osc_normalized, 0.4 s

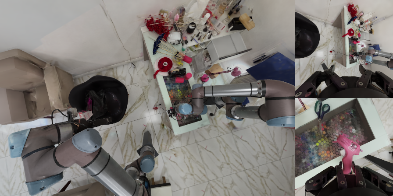R 216 17 98, 2 3 -100, -70 71 1, 38. L 439 437 534, -21 -53 -82, -31 -76 58, 88. Camera 361 221 1114, 8 -6 -99, -58 -81 0

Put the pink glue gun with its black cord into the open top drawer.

[0.024, 0.054, 0.437, 0.169, -0.188, 0.227, 1.00, 0.000, 0.000, 0.000, 0.000, 0.000, 0.000, -0.99]
